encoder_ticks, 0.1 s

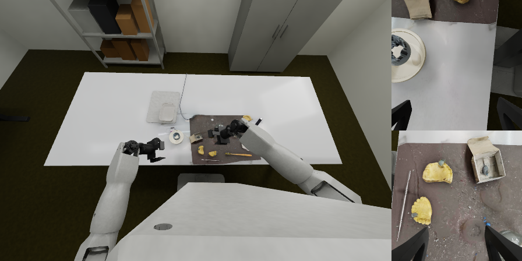R joints -10 -38 46 104 22 -30 64, 383 -62 138, -5 43 -90, 99 12 0, 59. L joints -28 23 8 -109 -30 4 78, 304 266 131, 10 -56 -82, -99 -17 0, 88. Torso joints -105. Base. Head 0 69. Camera 159 62 894, 35 0 -94, 2 -100 0
1939,1611,2569,3234,2303,1712,2780,59,1726,2310,2138,806,1704,2094,2932,88,-105,0,0,2048,2048,2834

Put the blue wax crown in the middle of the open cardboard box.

1952,1598,2554,3244,2293,1713,2775,60,1726,2310,2138,806,1704,2094,2932,89,-105,0,0,2048,2048,2834
